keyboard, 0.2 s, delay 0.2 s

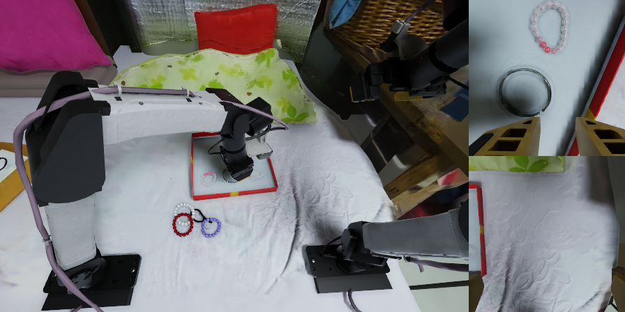R 333 247 371, -3 88 47, 100 -1 7, 94. L 27 474 313, 13 99 8, 44 1 -90, 24. Camera 556, 3 79 61, 100 -3 0

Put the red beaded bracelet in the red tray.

L> a20 f1 s20 k1 e4 j1
